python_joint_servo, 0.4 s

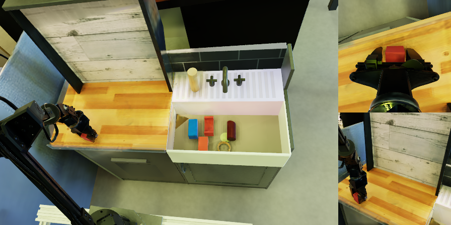R joints 36 31 21 2 36 47, 264 187 17, 0 0 -100, 23 97 0, 41. Camera 11 -251 700, 44 24 -87, 15 -97 -19
arm.servo_j([0.623, 0.546, 0.363, 0.040, 0.631, 0.826])
arm.gripper.move(0.041)

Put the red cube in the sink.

arm.servo_j([0.623, 0.546, 0.363, 0.040, 0.628, 0.824])
arm.gripper.move(0.000)
